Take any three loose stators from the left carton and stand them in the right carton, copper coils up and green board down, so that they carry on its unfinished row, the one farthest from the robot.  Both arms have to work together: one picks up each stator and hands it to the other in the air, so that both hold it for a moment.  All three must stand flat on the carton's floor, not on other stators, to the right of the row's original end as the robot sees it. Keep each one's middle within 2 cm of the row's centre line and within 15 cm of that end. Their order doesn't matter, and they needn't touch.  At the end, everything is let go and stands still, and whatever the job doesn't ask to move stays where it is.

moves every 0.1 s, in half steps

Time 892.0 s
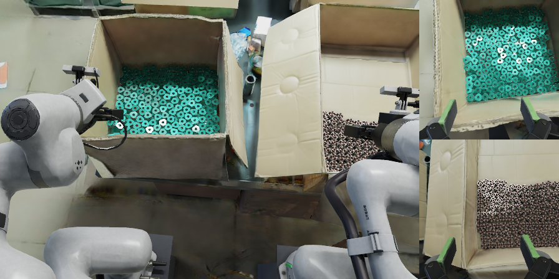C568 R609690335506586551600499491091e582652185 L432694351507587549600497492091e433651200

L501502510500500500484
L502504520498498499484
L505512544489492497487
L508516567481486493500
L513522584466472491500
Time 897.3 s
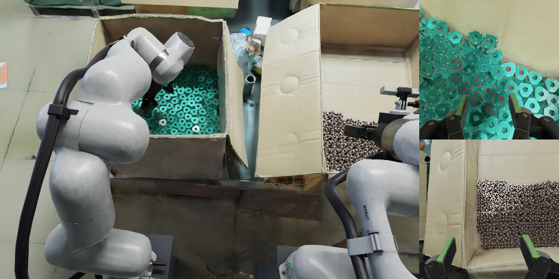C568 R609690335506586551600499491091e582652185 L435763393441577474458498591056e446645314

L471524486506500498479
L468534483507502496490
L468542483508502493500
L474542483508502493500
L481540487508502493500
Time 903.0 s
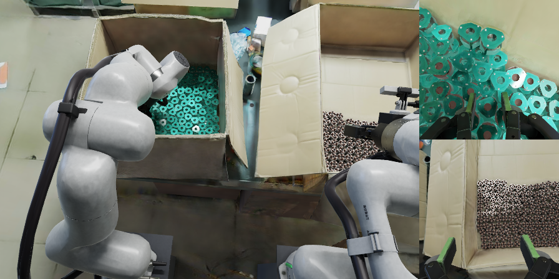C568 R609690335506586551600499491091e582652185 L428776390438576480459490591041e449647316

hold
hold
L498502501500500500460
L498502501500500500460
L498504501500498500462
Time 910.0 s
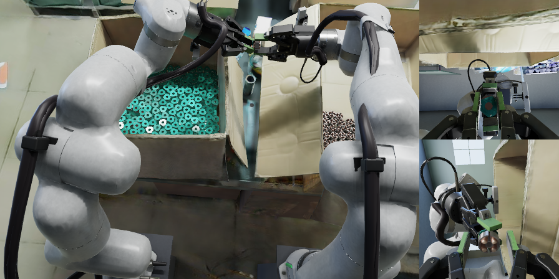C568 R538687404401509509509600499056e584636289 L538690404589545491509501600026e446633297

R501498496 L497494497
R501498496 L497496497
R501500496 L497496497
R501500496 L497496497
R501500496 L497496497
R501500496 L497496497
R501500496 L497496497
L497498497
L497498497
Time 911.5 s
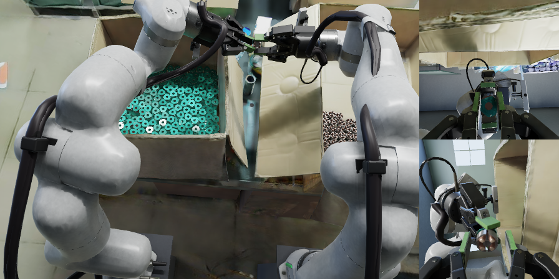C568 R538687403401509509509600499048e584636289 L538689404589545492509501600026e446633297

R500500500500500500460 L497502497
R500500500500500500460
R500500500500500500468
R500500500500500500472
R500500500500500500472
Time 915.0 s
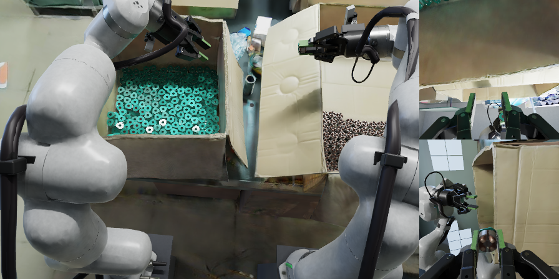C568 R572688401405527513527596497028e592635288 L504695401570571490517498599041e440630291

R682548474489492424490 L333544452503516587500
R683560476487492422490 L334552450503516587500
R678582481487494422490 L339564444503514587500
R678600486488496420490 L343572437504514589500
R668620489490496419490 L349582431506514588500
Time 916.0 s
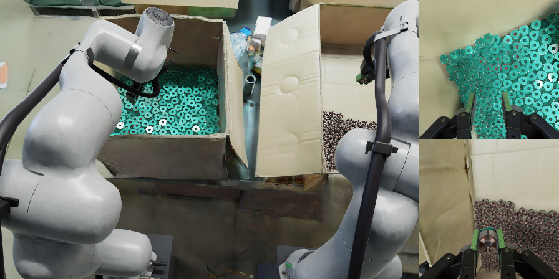C568 R636727396475597504596526488028e591638293 L442727379459591492533523591041e441625275

R569668473490492440490 L400630453517514568500
R554660471492494452490 L413636462514512552500
R540642473493494469490 L435628478511506530500
R536630474494496481490 L450618492509502516500
R525612480495496489490 L462598507508500506500
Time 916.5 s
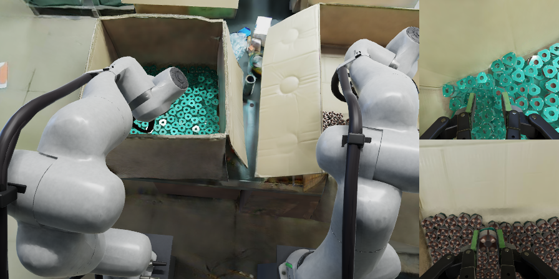C568 R644753394498600501599502488028e585643299 L428750370436577499533529590041e441626279

R519600486497494497490 L472582517509498503500
R512582490498494501490 L482566522509498502500
R510570493501492502490 L489556524509498502500
R506552494501492502490 L493544525509498502500
R505540494501492502490 L495538525509498502500
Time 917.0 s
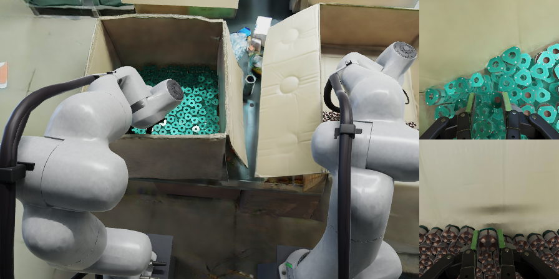C568 R646768393501600500599499487028e585648305 L424763369436577499533529590041e441629288

R502524493501492502490 L495530525509498502500
R500514494501492502490 L497526524509498502500
R500508494499492502490 L497522524507498502500
R502506491499492502490 L497518526507498502500
R502506491499492502490 L497512526509498502500
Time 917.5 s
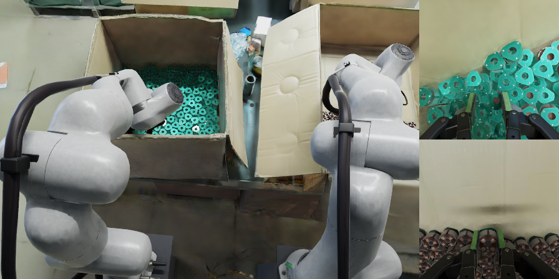C568 R646770393501600500599499487028e585649306 L424767369436577499533529590041e441630291

R502506491499492502490 L498508528509498502500
R502506491499492502490 L498504528509500502500
R502506491499492502490 L498502528509500502500
R502506493499494502490 L498502528509498502500
R500504494 L497502526507498502500
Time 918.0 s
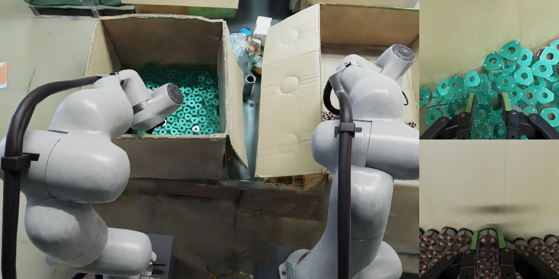C568 R647770393501600500599499490028e586649306 L424768369436577499533529590041e441630291

R498504494 L497502526507498502500
R497502497 L499502525507498502500
R497502497 L499502525507498502500
R497502497 L499502525507498502500
R497500497 L499502525507498502500
R497500497 L499502525507498502500
L499502525507498502500
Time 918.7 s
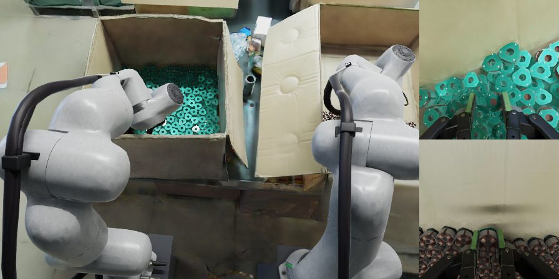C568 R646771392500600500600500490028e586649306 L424768370435576500533527590041e441630292

L499504519
L500504513
L500502508
L500500506
L500498506
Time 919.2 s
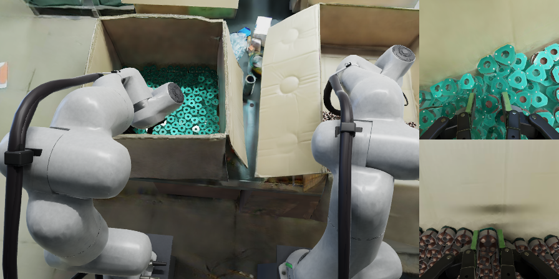C568 R646771392500600500600500491028e586649306 L424768372435576501532526591041e442631293

L499498504
L499500504
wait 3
R499504496 L501504502
R498510494 L500506500
R500520494 L500514500
R500530494 L499518498
R503534495 L499520498
R508538498 L500520500
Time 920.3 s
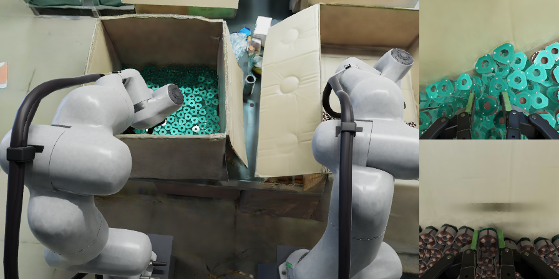C568 R645774390498600498600502491028e586650306 L423771372435576501532526591041e442632295

R511536503 L500514500
R512532505503500495490 L501510502
R510528505 L501506502
R508524506
R506518506
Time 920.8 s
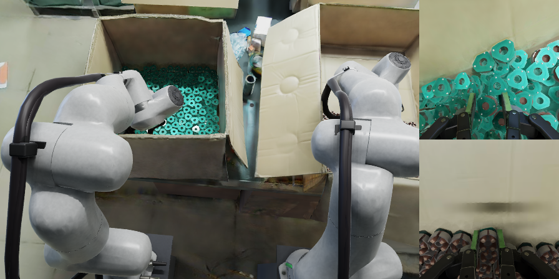C568 R646777390499600498600501491028e587651307 L423772372435576501532526591041e442632296

R506514506
R506512506
R506510506
R506510506503500497514 L501500502500500500460
R506510506503500497509 L500500500500500500460
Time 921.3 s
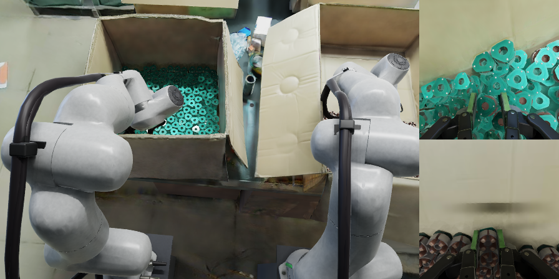C568 R646779390499600499600500491032e587652308 L423772372435576501532526591034e442632297

R506506505503500497509 L500500500500500500462
R501504502 L500500500500500500470
L500500500500500500470
L500500500500500500470
hold
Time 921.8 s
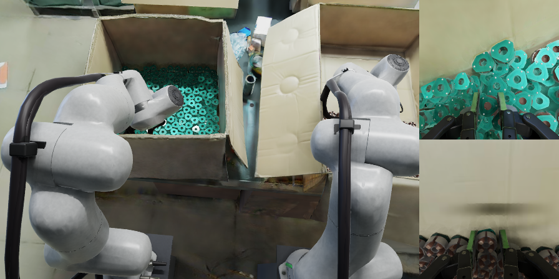C568 R646779390500600500600500491037e587652308 L423772372435576501532526591030e442632297

hold
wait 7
R500490500 L500490500
R500480500 L502480499
R499454498 L504454499
R499430498 L508428498
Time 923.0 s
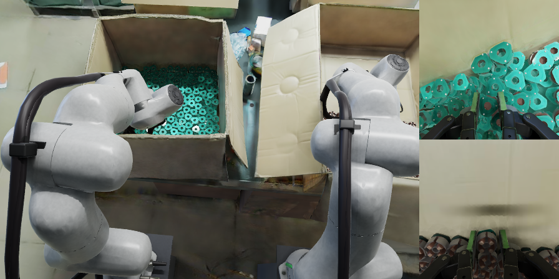C568 R646778391500600501600500491037e587651307 L423771373435576502532525591030e442632295

R496394495499500502520 L518392497497500497490
R492368488496500507520 L527362494494500494490
R482338482497502524516 L549334498489500476490
R473316481498504540507 L570320502485498458490
R461304483500504554500 L590318508483498443490
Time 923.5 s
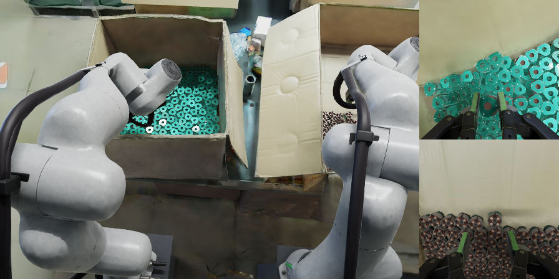C568 R643756392489599502599511492057e590643299 L431749377446584499532522592030e441627283

R456300484501502565500 L605324514480498433490
R437306492503500570500 L620340522478498427490
R421316501503498570500 L630358529477500423490
R404332508503498570500 L646374539476500422490
R391344512502496568500 L656386545474502422490
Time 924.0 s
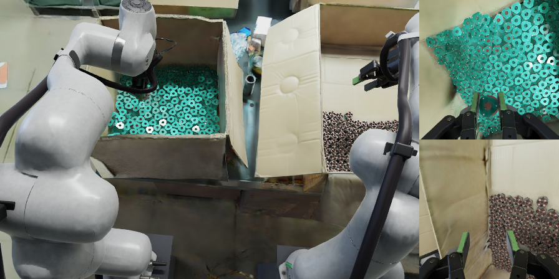C568 R629721392447584507584553493057e598637290 L453721383490599489535514593030e439625276

R379358514502496568500 L666396552474502422490
R370368512499498567500 L672404558476504422490
R360380513498498568500 L679412560476504422490
R351390512496498568500 L681414560477504419490
R345404512496498568500 L683418557477504419490
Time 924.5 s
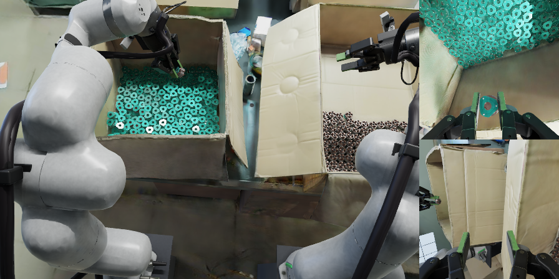C568 R605700396418557510557582499057e601638290 L480706392533592480536508593030e440628287

R340416509496498570500 L683420557479504418490
R339434505496498568500 L677428553482504422490
R341446500495498566500 L675432545485504423490
R350458495493498552500 L661440535488504433490
R358468493493498538500 L647444529491506444490
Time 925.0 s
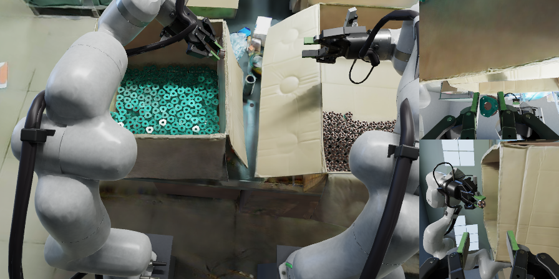C568 R572688402402515510516599502057e598638291 L516696401572564472534502594030e443636303

R370476491492498521500 L628450522496506459490
R377482495495500510500 L614456518500506473490
R392488495495502504500 L596462515502504480490
R403494496494502500500 L587466511502502487490
R419498495494502500500 L569470508501500489490
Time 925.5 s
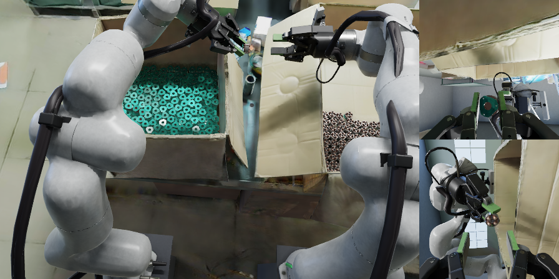C568 R549687403401509508509600502057e593636290 L533692403578554470536499593030e446640309

R430500496494504500500 L554472507502500491490
R445500498494504500500 L537474505500500492490
R455500497494502500500 L525476505500500492490
R467500495494502500500 L518476505500500492490
R476498497494502500500 L516476504500500492490
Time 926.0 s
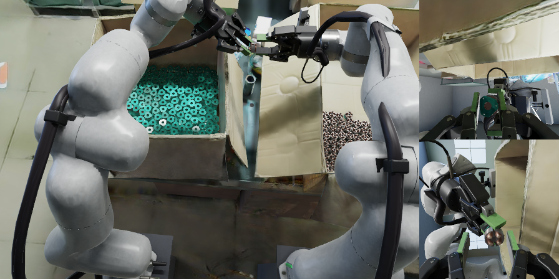C568 R539687404401508508508600502057e590636289 L537692403578554470536499593030e447641310

R486498496494502500500 L516476504500500492490
R494496495494502500500 L515476502500500492490
R498496494494502500500 L515476502500500492490
R501496496493502498500 L515476502500500492490
R501496496493502498500 L515476502500500492490
R500496494493502498500 L515476502500500492490
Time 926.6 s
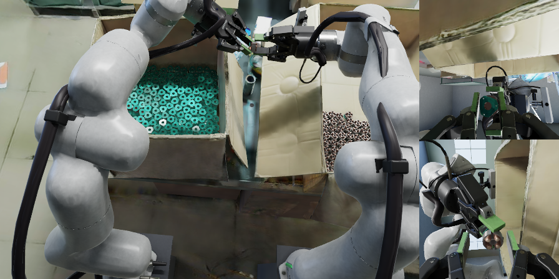C568 R538687404401508509508600502057e590636289 L537691404579553470536499593030e447641310

R500496494494502500500 L513480500500500494490
R500496494494502500500 L508488500
R500496494494502500500 L504494501
R500496494493500498500
R500496494493500498500
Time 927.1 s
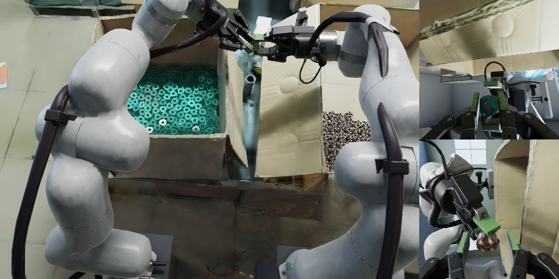C568 R538687404401508509508600501057e590635288 L539689403580552470536498593030e447642310

R498496494
R498498494
R499500496
R499500496
R499500496
R499500496
R499500496
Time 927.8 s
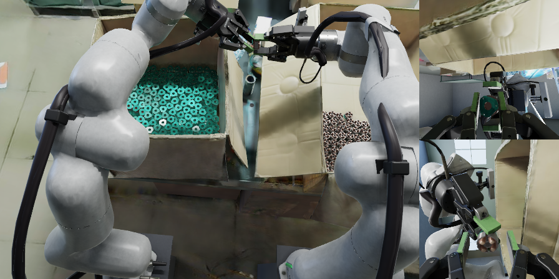C568 R538687404401508509508600501057e590635288 L539689404580552470536498593030e447642310

R501500496
R501500496
R501502496
R503504495
R501504496
R503504495
R501504498
R503504497
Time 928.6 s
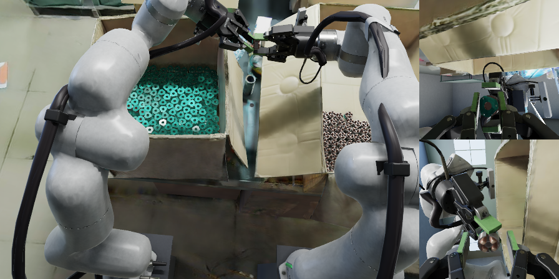C568 R537687403401508509508600498057e590635288 L539689404580552470536498593030e447642310

R503504497501500498460
R501502498501500498460
R501502498501500498460
R501502496501500498460
R501502496502498499468
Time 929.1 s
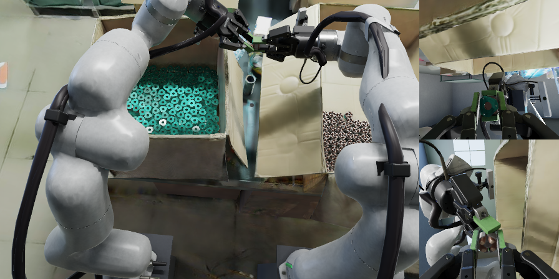C568 R537687404401509510509600498029e590635287 L539689404580551470536498593030e447642310

R501502496502498499472
R501502496500498500472
R501502496502498499472
R501502496
R501502496
R501502496
R501502496
R501502496
R501502496
R501502496
R501502496
R501502496 L499502498500500500514
R501502496 L499502498500500500511
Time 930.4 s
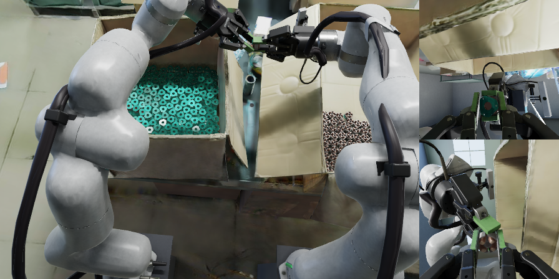C568 R537687404401509510509600498029e590635287 L539689404580551470536498593030e447642310

R501502496 L499502498500500500511
hold
R500494500
R501492502
R502494501
R502494501
R502494501
R503494503
R503496503
R513494502 L487500500
R523494501 L475498501
R549492498 L445500504502500501500
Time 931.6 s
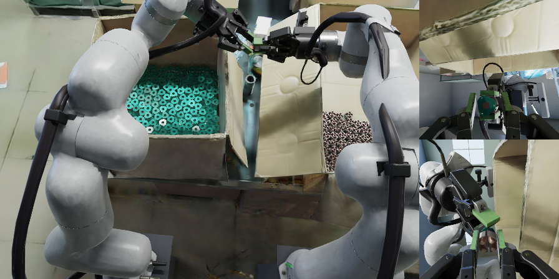C568 R538687403401509509509600500029e590635287 L538690404581551471535498594041e447641310

R572492497 L418500504
R606492493498500499490 L379506499510500518500
R629492492499500496490 L350512493516500531500
R656498492498500480490 L324520485526498553500
R674504493495500464490 L306526475533498567500
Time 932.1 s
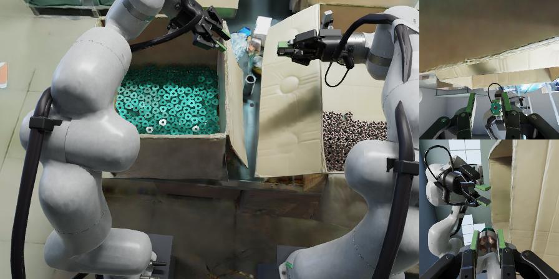C568 R556687400401512509512599499029e594635287 L519693408575562476532498595041e443639308

R684512492494500447490 L300540469538496576500
R686516494492500438490 L300550469541494580500
R682524495490500432490 L307568464541492580500
R680532495488500433490 L313582461541492580500
R677548498487502431490 L322598458539490580500
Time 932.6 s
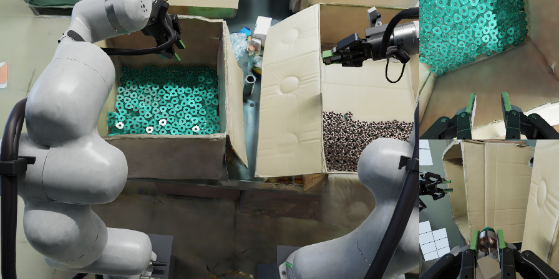C568 R595693394415552508552585497029e600634285 L479705407531595500531490594041e440629289

R678562500489502430490 L329608454539488580500
R676582507491504430490 L341620452539488580500
R674596514491504430490 L350626454541488580500
R665614515493502429490 L370632456540490576500
R615586520495500449490 L416594463530494551500
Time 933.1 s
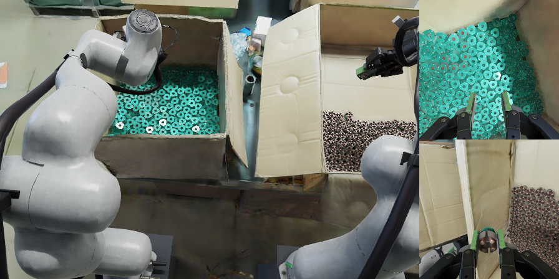C568 R626708390445584504583555491029e601635286 L449729403478595524531484594041e440626278

R606592520497500449490 L430590469527494548500
R569564521500500465490 L446558481521496535500
R580590515499500454490 L436580488523494535500
R591614510498498446490 L431610494521494533500
R596644506496498439490 L435626499515496523500
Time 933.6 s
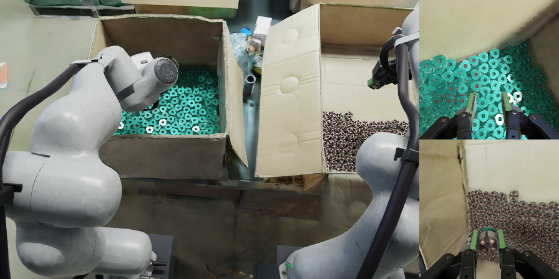C568 R644724390472596501596528491029e600637289 L438746398455582535534480592041e440627282

R587660505496500439490 L449632503510496512500
R566658505498502451490 L463612509505498503500
R552652507499502463490 L469590516
R540634507501504477490 L477566520
R534622509502504487490 L482550524
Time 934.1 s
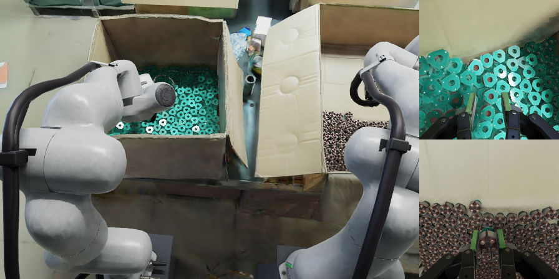C568 R654752388498600498600502492029e598640294 L432766395452581535534480592041e439631295

R527606513502504493490 L487536527
R520596517503502497490 L490530528
R513580521 L492524528
R507570523506502500490 L491520526
R505554524506502500490 L491516526
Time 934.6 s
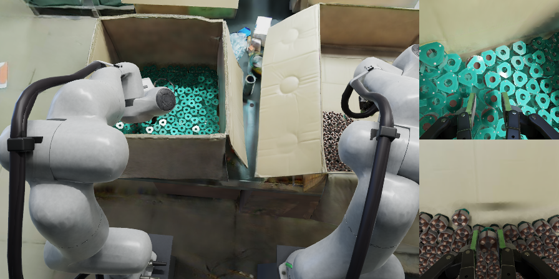C568 R657767387501600496600499491029e598645301 L432772396452581535533480592041e439634300

R503542524507502502490 L491512524
R501528525507502502490 L492506523
R501518523507502502490 L492502523
R501512523507502502490 L492498523
R501510523507502502490 L492496523
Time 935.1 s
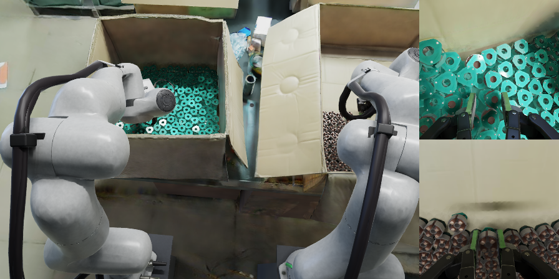C568 R658770387501600496600498491029e598647302 L431774396452581535533480592041e439635301

R501510523507502502490 L492496523
R501510523507502502490 L492496521
R502510520507500502490 L495498518
R502508514 L496498514
R503504510 L496498514
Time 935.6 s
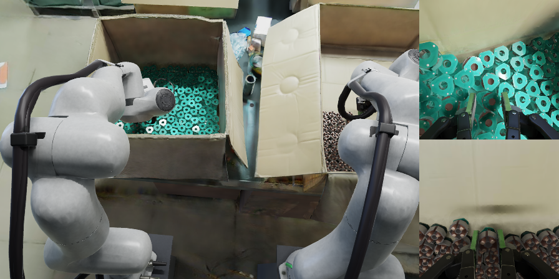C568 R658771389501600499600499491029e599647303 L431774397452580536533479592041e439635302

R502502508 L496498514
R500500508 L496498514
R500500508 L497498511
R500500506 L497498511
R502500506 L497498509
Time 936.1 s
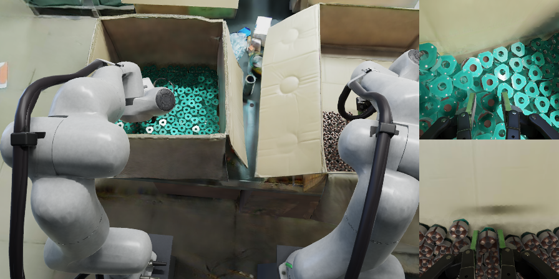C568 R657771389500600500600500491029e599647303 L431774398452580536533479592041e439635302

R502500506 L497498509
R502500506 L498498509
R502500506 L498500507
R502500506 L499500504
R502500506 L499500504
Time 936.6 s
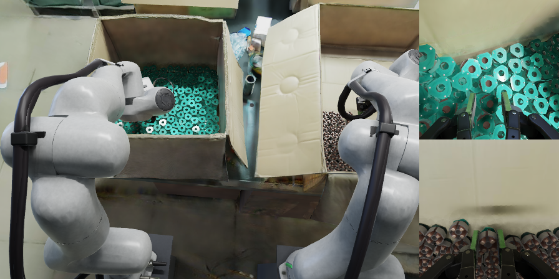C568 R658771389500600500600500491029e599647303 L431774398452580536533478592041e439635302

R502500506 L499500504
R501500504 L499500504
L499500504
hold
hold
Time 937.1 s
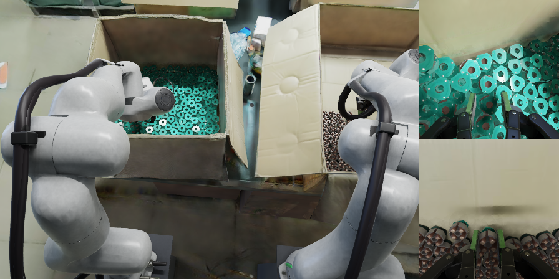C568 R658771390500600500600500491029e599648303 L430774399452580537534478592041e439635302

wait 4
R499506498 L502502501
R499510498 L502506501
R499522496 L502512501
R498530494 L502518501
R501534496 L501520502
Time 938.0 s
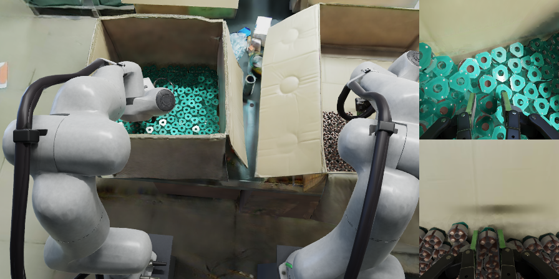C568 R657774389500600500600500491029e600649304 L431775399452580537534478592041e439636303

R501536496 L501520504498500501500
R501530496 L501516504
R501524496 L501510504
R501516496 L501506502
R501510496
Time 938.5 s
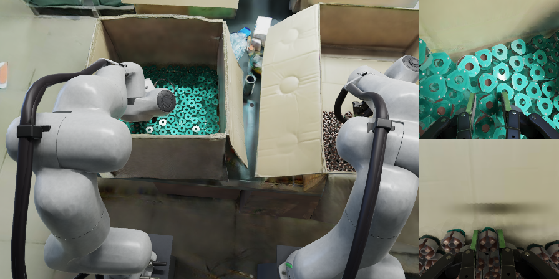C568 R658779389500600499600500491029e600651306 L431777399452580536534479592041e439637305

R501506496
R499504496
R499504496
R499504496
R499504496500500500514 L498504501498500501460
R499504496502500499508 L498504501498500501460
R499504496500500500508 L498504499498500501463
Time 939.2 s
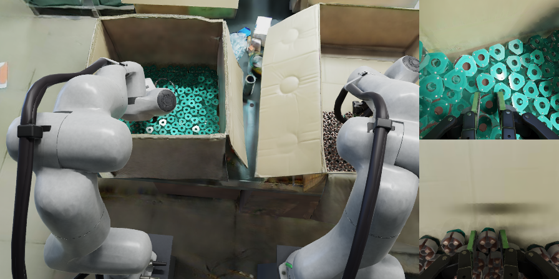C568 R658779389500600500600500491036e600651306 L431777400452580537534478591028e439637305

R501504496 L496506495498498501472
R501502496 L494506495498498501473
R499502496 L494506495498498501473
L494506495
L494506495
L494506495
L494506495
L496506495
L496506495
L496506495
L496506495
L496506495
L496506495
L496506495
L496506495
L496506495
L496506495
L496506495
L496506495
L496506495
R500488500 L496496495
R499476498 L496486493
R499450498 L498458494
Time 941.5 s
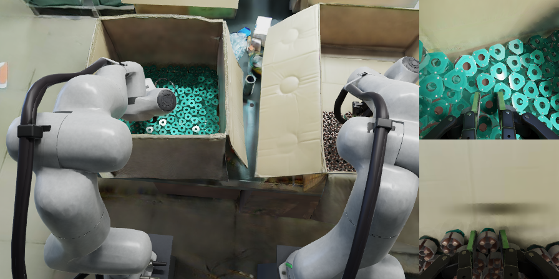C568 R658779389500600500600500491036e600650305 L431777400452580537533478592028e439637304

R499426496 L500430494
R493390492499500502520 L511388495497500497490
R489364485498502507520 L522346496498502492490
R475336480497502524516 L543316495494502475490
R477372480496504522507 L545332497496504474490
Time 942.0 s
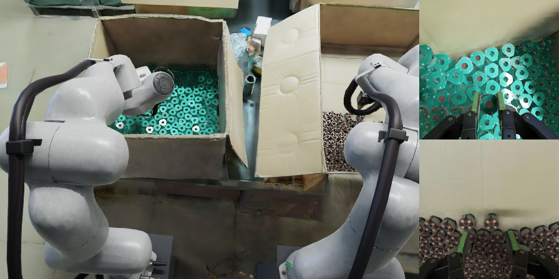C568 R656760390495600503600505492057e600644298 L435763401458585531527479594028e439633297

R472362483497502532500 L550332491495504464490
R479408487497502526500 L536374481495506470490
R459390496498500540500 L554378477490504461490
R465422500497500532500 L547404475493504469490
R449394505501500544500 L571382478489504455490
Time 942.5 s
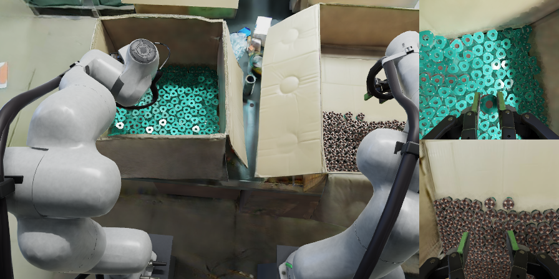C568 R651741388477597503597524491057e603639291 L444743402479594527519477595028e439627283

R428374509502500554500 L598362485488502445490
R405348512503498564500 L625340493484502434490
R388340515504498568500 L649332496484502427490
R376344517504498570500 L665336498486502425490
R362360521504498570500 L671350500485502423490
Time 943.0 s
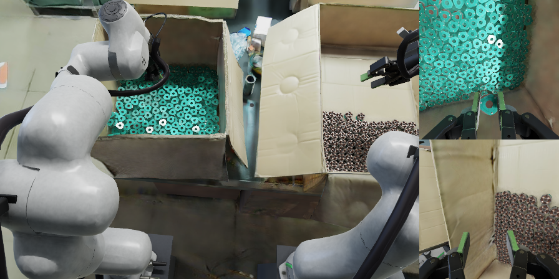C568 R632715391440580508580560494057e606638288 L467720403521596517503482598028e439626277

R352374522500498569500 L674362502486502421490
R342388523498498570500 L679374504486502421490
R336398523498498570500 L682384507486502421490
R331410522498498570500 L683398509487502422490
R327422517498498570500 L682406507489502424490
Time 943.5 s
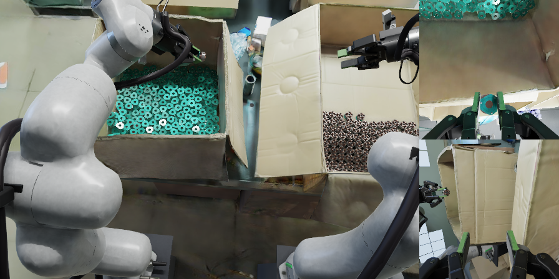C568 R604697397414550510551586499057e606638288 L497702404561578511491493599028e440626280

R326438513496498570500 L669420505492502433490
R327446509496500568500 L659428502495504443490
R336458504495500554500 L639440497499504461490
R344468502496500541500 L624446496503506474490
R356478502494500523500 L603454496506504486490
